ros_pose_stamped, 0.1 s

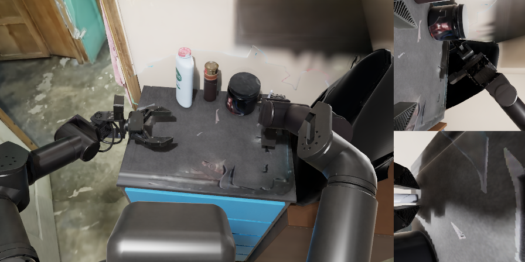R 751 -264 18, 75 -8 -66, 10 99 0, 25. L 548 74 91, 17 -97 -14, -99 -17 0, 103. Camera 0 -48 867, 57 5 -82, 10 -100 0
right_pose: {position: {x: 0.7512, y: -0.2643, z: 0.0185}, orientation: {x: 0.045, y: 0.909, z: -0.023, w: 0.414}}
right_gripper: {position: 0.0250}
left_pose: {position: {x: 0.5481, y: 0.0740, z: 0.0910}, orientation: {x: 0.578, y: -0.488, z: 0.501, w: 0.421}}
left_gripper: {position: 0.1027}

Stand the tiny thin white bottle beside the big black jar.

right_pose: {position: {x: 0.7560, y: -0.2636, z: 0.0253}, orientation: {x: 0.050, y: 0.905, z: -0.025, w: 0.422}}
right_gripper: {position: 0.0319}
left_pose: {position: {x: 0.5481, y: 0.0740, z: 0.0908}, orientation: {x: 0.578, y: -0.487, z: 0.501, w: 0.421}}
left_gripper: {position: 0.1030}
